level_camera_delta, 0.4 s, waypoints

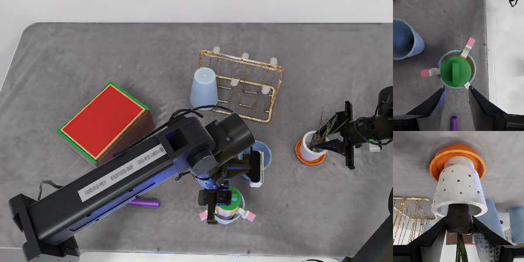R 297 767 349, -67 73 13, -19 0 -98, 31. L 36 654 186, 25 97 -5, -9 -2 -100, 30. Camera 864, -2 90 44, 100 3 0

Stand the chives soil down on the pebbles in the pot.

R500501500500500500496 L500500500500500500501
